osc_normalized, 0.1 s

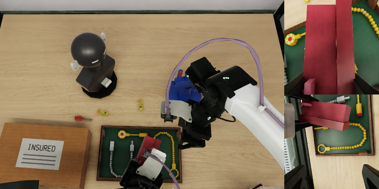R 195 -120 165, -24 38 -89, 94 -13 -31, 70. L 126 -12 73, 65 -9 -75, -36 -91 -21, 47. Camera 6 -1 871, 40 -1 -92, -1 -100 1

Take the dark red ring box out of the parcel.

[0.000, 0.000, 0.000, 0.000, 0.000, 0.000, -0.52, 0.013, -0.009, 0.010, 0.062, -0.053, -0.081, 0.21]
